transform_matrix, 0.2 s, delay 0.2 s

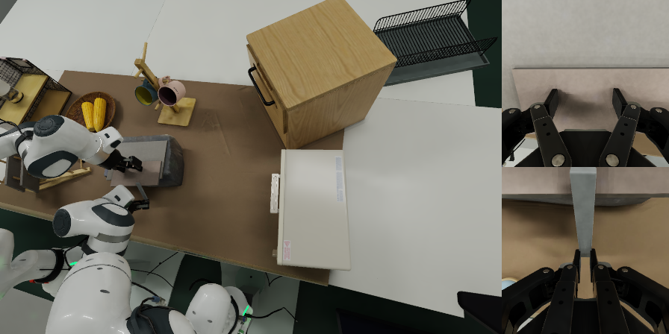R 320 -15 80, 33 5 -94, 18 -98 2, 14. L 429 49 137, 0 -1 -100, 19 -98 1, 71. Camera 255 -583 921, 30 20 -93, 20 -97 -15
right matrix: 0.926 0.183 0.331 0.320 0.179 -0.983 0.045 -0.015 0.334 0.017 -0.943 0.080; gripper: 0.014
left matrix: 0.981 0.192 0.002 0.429 0.192 -0.981 -0.008 0.049 0.001 0.008 -1.000 0.137; gripper: 0.071

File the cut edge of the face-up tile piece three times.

right matrix: 0.951 0.194 0.240 0.327 0.189 -0.981 0.043 -0.077 0.244 0.004 -0.970 0.084; gripper: 0.000
left matrix: 0.981 0.192 0.003 0.430 0.192 -0.981 -0.001 0.049 0.003 0.002 -1.000 0.134; gripper: 0.070
